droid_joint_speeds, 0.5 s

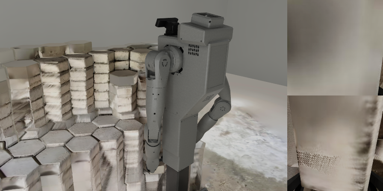R joints 16 -24 31 57 81 14 -29, 285 -166 669, 66 57 -49, 44 23 87, 78. L joints -3 6 -43 -30 -80 -14 -50, 289 -14 654, 70 -67 -26, -37 -2 -93, 78. Camera -1037 1148 1836, 73 -59 -34, -63 -78 0

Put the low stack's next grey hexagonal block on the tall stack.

[0.00, 0.00, -0.02, -0.04, 0.01, 0.01, -0.07, 0.00, 0.00, 0.00, 0.00, 0.01, 0.00, -0.01, 0.00, 0.59]
